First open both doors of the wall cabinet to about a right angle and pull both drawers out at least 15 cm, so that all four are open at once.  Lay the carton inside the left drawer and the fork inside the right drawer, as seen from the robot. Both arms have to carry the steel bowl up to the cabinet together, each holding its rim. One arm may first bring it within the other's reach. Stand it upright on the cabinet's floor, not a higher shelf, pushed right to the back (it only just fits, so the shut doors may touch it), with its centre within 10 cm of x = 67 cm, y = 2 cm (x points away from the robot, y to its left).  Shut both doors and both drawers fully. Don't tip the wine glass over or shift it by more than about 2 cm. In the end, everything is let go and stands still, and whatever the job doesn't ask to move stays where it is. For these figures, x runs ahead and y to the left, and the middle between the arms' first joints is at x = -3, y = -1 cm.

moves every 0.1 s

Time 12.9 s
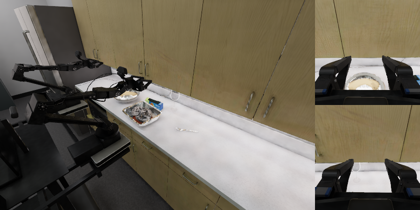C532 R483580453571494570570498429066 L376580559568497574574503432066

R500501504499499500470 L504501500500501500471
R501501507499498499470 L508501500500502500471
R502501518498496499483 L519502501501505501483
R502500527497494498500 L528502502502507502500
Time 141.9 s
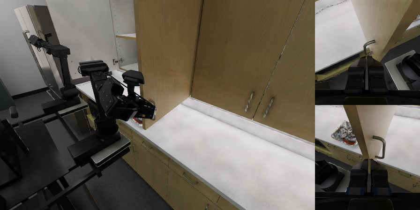C532 R483581374521549585595511470004 L304574555570567525533500406002

R529495496512498497500 L505497525502505487500
R532491500513497496500 L509495528501505485500
R535488506514495496500 L515494531501508482500
R533487511513494496500 L519495531501509482500
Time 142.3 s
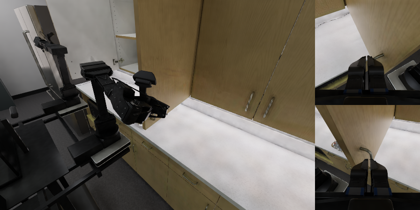C532 R493576376520538590596510475004 L309571564581555520527496404002

R529487515512493496500 L521497528501509481500
R526487518512493497500 L522498526501509480500
R520489519511493498500 L521500523499509481500
R516492517509493498500 L519502518498508482500
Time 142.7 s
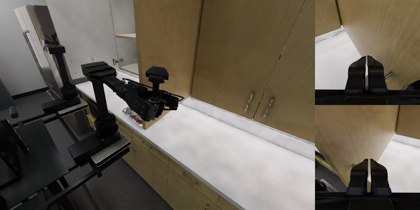C532 R500571384513527595598509484004 L319569571591539511515492401002

R513495514507494499500 L516504515498507484500
R510496511506495499500 L512505511498505486500
R507498508506497499500 L509505508498504488500
R506500506505497500500 L507504506498503490500
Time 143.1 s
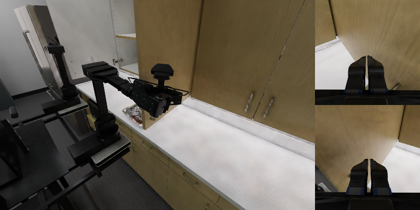C532 R502569389508523597599507490004 L325569573596528504507489401002

R505500504504498500500 L505504505498502492500
R504501504504498501500 L504505505498502492500
R504501502504499501500 L501505505498502494500
R502502501504499501500 L501505504499501494500
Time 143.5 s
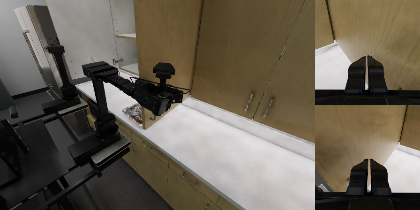C532 R503568391507521597599507492004 L328569574597523502505488401002

R500502503504499501500 L502505502499501494500
R500502503503499500500 L502504501499501495500
R500502501503499500500 L500503502499501496500
R502503499 L498502502500501497500
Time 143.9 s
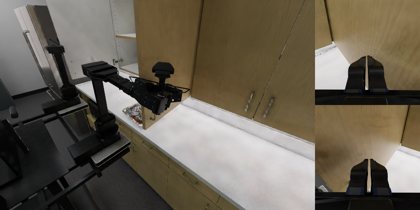C532 R502568392506521598599507492004 L329570573598521501503486401002

R503503498 L497502502
R503503497 L497502503
R503503497 L497502503
R503503497 L497502502
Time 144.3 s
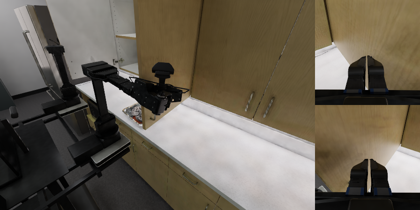C532 R502568392506520598599507493004 L329570573598520500503487401002

R502503497 L498502502
R502502498 L498502501
hold
hold
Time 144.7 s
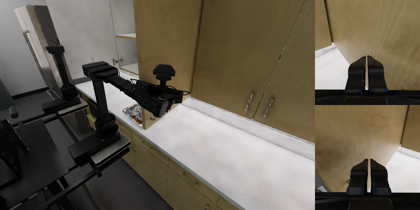C532 R503568392506518598599508493004 L328570574598519500502487401002

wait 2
R497500501 L502500498
R494501504 L504501496
R489500507 L507500492
R485498510 L510498488502501501500
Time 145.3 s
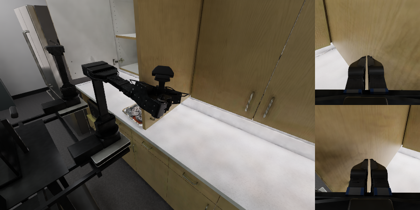C532 R501569394505517598599508493004 L330571572598518499502486401002

R478498517499500498500 L517497482503502502500
R471498522 L523497477504502502500
R468498527498500497500 L528498474504502503500
R466498530498499497500 L531499473503503503505
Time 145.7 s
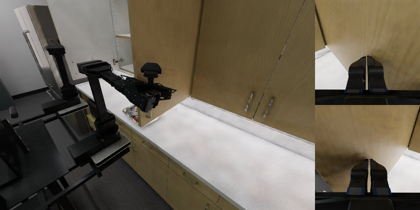C532 R492568401506518598600506492003 L336571565598519499501490401001

R474499525 L527499477503503502505
R476500527 L526500480503502501505
R475501530499499499500 L528501480503501501505
R479501526 L525500483502501501500
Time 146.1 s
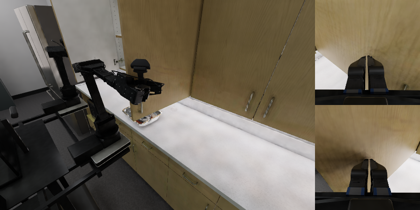C532 R483568411507519598600503493003 L345570557598520497499493400002

R480500528500498499500 L526500484502501502500
R479500531 L529500485502501501500
R483500526 L525499488
R483500529500499499500 L525499488501501501500
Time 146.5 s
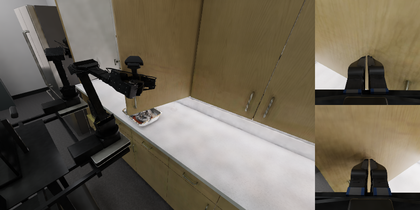C532 R477568421506519598600501494003 L354570552598522497497497400003

R484500531 L528500488501499501500
R487501525 L523501491
R487501528500500501500 L526501491
R487501532500502501500 L529500491500500501500
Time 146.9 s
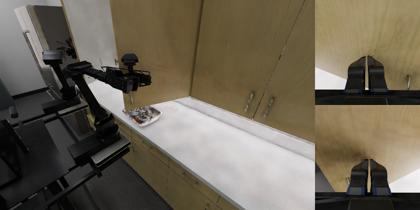C532 R472569431507520598600499493003 L363570548597523498498499400003

R491500525 L522500494
R492500526 L523500494500499501500
R492500530501501501500 L526500495
R491500535 L532500495500498500500
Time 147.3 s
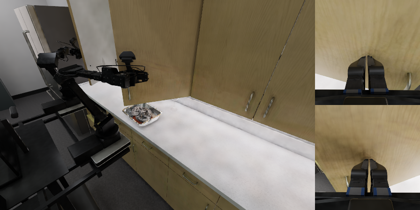C532 R468568441508520598600498492003 L372570545597524499499500400003

R492500536501501500500 L532500496500498500500
R494499535 L532500497
R495499534 L531500498499498501500
R498500534 L531500500
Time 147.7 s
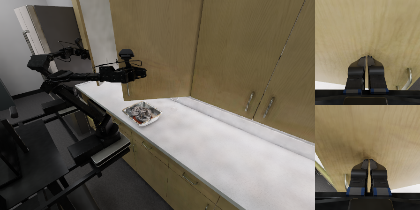C532 R466568454509520598600497492003 L383570543597525501501501400003

R499500533 L530500501499498501500
R500501534 L530500503499498501500
R502501534 L531500504499497502500
R503501535 L532499506500497502500
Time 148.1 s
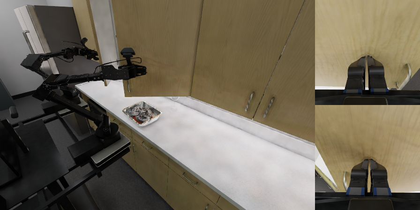C532 R465569465508520598600498492003 L394571542596526503503500400003

R505499536 L532498508500497501500
R507498537499501501500 L533497509
R508496538 L533498511500497501500
R509496540 L534497512500497502500
